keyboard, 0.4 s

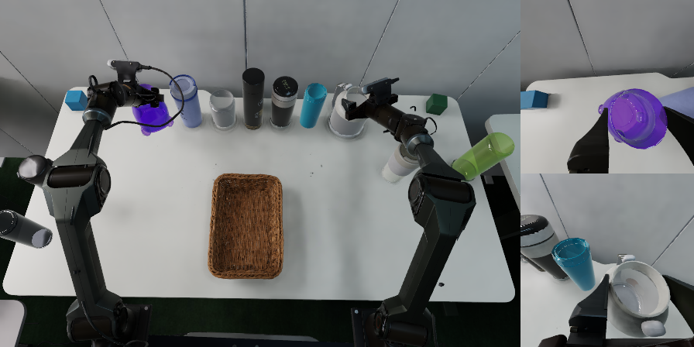R 315 778 618, -34 49 80, 92 -1 39, 82. L -336 789 623, 5 78 62, 100 1 -9, 83. Camera 923, 2 91 42, 100 -2 0

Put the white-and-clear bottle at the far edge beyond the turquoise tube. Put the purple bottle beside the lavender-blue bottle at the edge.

R> d4 r6 s8 i1 z16 L> a2 r15 s14 z15
